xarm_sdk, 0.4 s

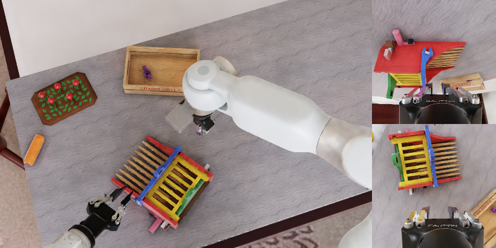R 550 -100 274, 6 7 -100, 86 49 9, 41. L 445 95 208, 56 -64 -52, 76 65 1, 21. Camera 164 15 1458, 32 -8 -95, -25 -97 0
right.set_servo_cartesian([550.2, -100.0, 273.5, 174.8, -1.7, 119.9])
right.set_gripper_position(349)
left.set_servo_cartesian([444.8, 95.5, 207.7, 179.4, 58.3, 130.1])
left.set_gripper_position(177)

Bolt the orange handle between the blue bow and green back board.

right.set_servo_cartesian([529.6, -142.8, 266.8, 175.5, -3.3, 118.1])
right.set_gripper_position(354)
left.set_servo_cartesian([469.5, 139.5, 204.4, 179.8, 56.4, 132.8])
left.set_gripper_position(204)
